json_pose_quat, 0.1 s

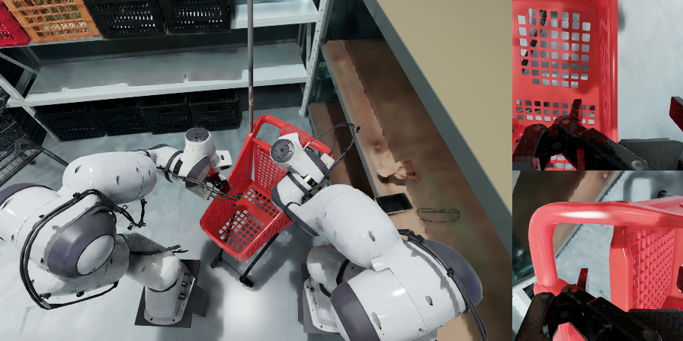R 383 -190 742, 40 -28 -87, -68 54 -49, 88. L 325 153 662, 1 1 -100, 48 88 1, 88. Camera -185 -49 1621, 53 3 -85, 4 -100 -1
{"right": {"position": [0.383, -0.190, 0.742], "rotation": [0.123, -0.423, 0.870, -0.221], "gripper": 0.088}, "left": {"position": [0.325, 0.153, 0.662], "rotation": [0.003, 0.249, 0.969, 0.004], "gripper": 0.088}}

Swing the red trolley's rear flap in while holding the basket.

{"right": {"position": [0.385, -0.187, 0.740], "rotation": [0.121, -0.431, 0.865, -0.226]}, "left": {"position": [0.325, 0.151, 0.661], "rotation": [0.003, 0.249, 0.968, 0.003]}}
